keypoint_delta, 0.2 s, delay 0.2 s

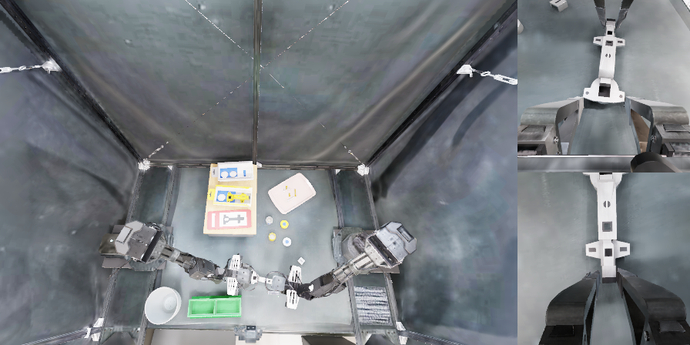R 124 1104 17, -46 88 12, 20 -2 98, 14. L -4 1117 43, 72 69 -8, -11 0 -99, 48. Camera 1135, 2 90 44, 100 -3 0

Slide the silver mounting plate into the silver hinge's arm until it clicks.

R485499502506500513500501486 L500500501505500542495500456
